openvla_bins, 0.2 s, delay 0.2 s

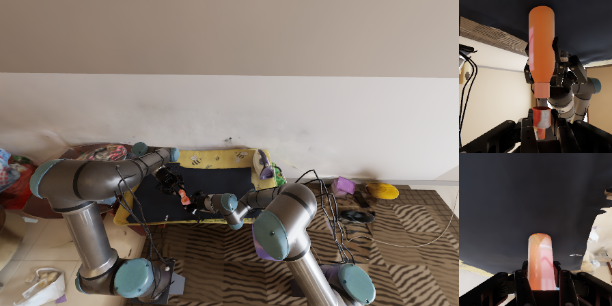R -240 277 972, -81 17 57, -27 74 -61, 42. L -247 203 888, 75 56 -35, 65 -58 48, 29. Camera 1049, 0 -64 -77

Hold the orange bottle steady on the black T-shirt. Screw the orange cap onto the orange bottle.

128 128 128 128 128 128 7 128 130 131 128 128 128 0
